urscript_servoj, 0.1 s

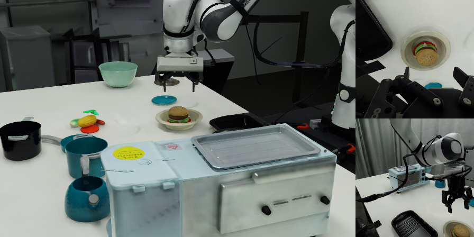R joints -2 21 -17 -114 -19 128 115, 534 -248 139, -18 -31 -93, 86 -51 0, 88. Camera 1199 965 578, -45 -82 -36, -88 48 0
servoj([-0.0357, 0.3600, -0.2931, -1.9835, -0.3397, 2.2287, 2.0003])
rq_move(0)

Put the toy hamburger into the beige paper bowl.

halt
